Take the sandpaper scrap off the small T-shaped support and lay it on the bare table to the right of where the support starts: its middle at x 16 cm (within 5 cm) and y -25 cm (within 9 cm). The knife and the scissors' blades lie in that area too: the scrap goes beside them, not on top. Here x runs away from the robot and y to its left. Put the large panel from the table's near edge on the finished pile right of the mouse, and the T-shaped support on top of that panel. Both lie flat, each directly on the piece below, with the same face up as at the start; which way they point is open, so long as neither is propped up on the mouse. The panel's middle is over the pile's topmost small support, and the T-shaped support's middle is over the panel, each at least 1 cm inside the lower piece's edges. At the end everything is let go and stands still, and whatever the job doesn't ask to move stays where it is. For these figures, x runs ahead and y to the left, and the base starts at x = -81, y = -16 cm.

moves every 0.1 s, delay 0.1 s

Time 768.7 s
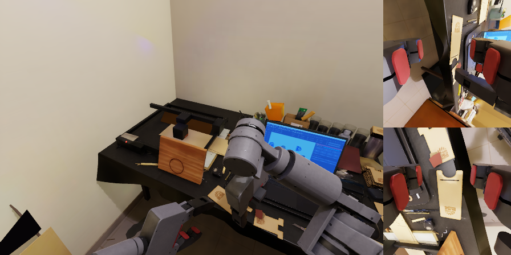C535 R554668356521596519431528433106e583596307 L507671348557558559540418542106e395642250 E500534

B520503514
B520503515
B520504514
B520504515
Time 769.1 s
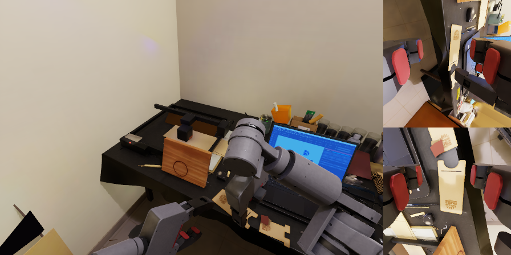C534 R554661351521596519431528433106e583589301 L508664342557558559540418542106e396635245 E500534

B515503511
B511502507
B506501504
hold
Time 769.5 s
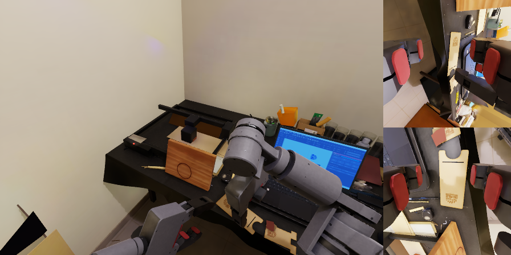C534 R555664352521596519430528434106e584591302 L509667344557558558541418541106e396638248 E500534

hold
hold
hold
R497501503498500502500
R494502506497500504500
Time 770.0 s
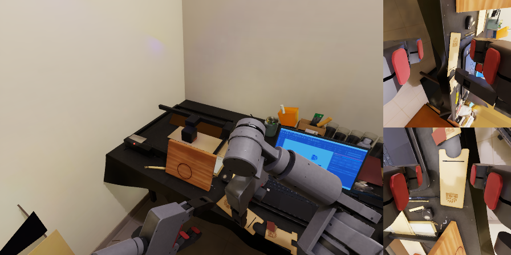C534 R555664352520596518430527434106e584591303 L509667344557558558541418541106e396638248 E500534

R492503508496500505500
R492505509495500505500
R491505509495500505500
R493504507496500504500
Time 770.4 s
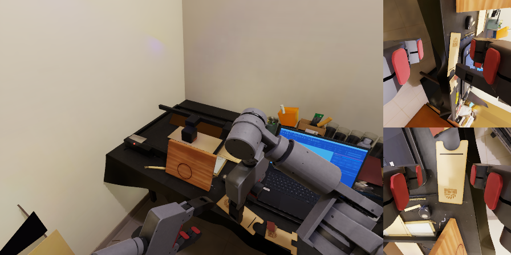C534 R552666356513598512428518433106e585587304 L509667344557558558541418541106e396638248 E500534

R492503508496500504500
R492504509496500505500
R492503509496500505500
R492503507496500504500
